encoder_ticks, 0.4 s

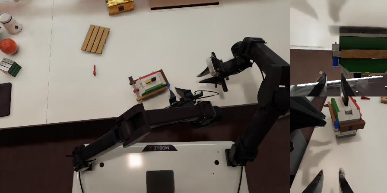R joints -4 115 79 -75 -56 -117, 316 -185 95, -15 84 -52, 98 18 0, 21. L joints -74 137 112 -79 -62 74, 263 -65 97, 80 33 -50, -39 92 -1, 22. Camera -36 55 902, 33 0 -95, -3 -100 -1
1999,3355,2944,1197,1410,718,21,1201,3602,3326,1154,1342,2891,22

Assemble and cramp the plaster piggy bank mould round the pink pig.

1999,3355,2944,1197,1410,718,22,1238,3512,3238,1212,1366,2819,23
